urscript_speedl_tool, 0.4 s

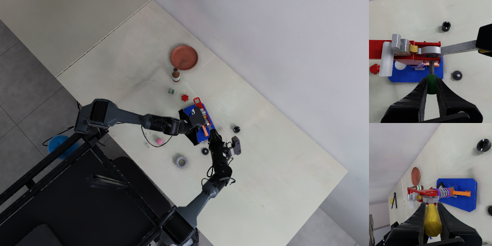R 123 1131 267, -7 55 83, 23 82 -52, 18. L 47 1170 306, 45 87 20, 40 0 -91, 16. Camera 1337, 0 96 27, 100 0 0

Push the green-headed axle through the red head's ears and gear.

speedl(in_tool([-0.001, 0.000, 0.000, 0.00, -0.01, 0.00]), a=5) # right
rq_move(171) # right
speedl(in_tool([0.012, -0.004, 0.007, 0.01, -0.02, 0.01]), a=5) # left
rq_move(220) # left
